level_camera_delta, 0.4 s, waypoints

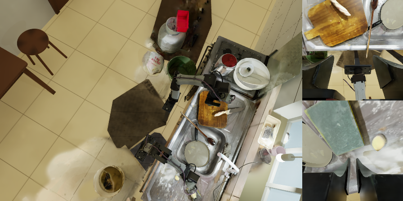R 248 1586 -45, 17 96 -21, -87 4 -48, 12. L 434 1283 445, 42 88 -23, -48 0 -87, 87. Camera 1638, 0 95 32, 100 0 0

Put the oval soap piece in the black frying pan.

R459492450505469511532 L500500500
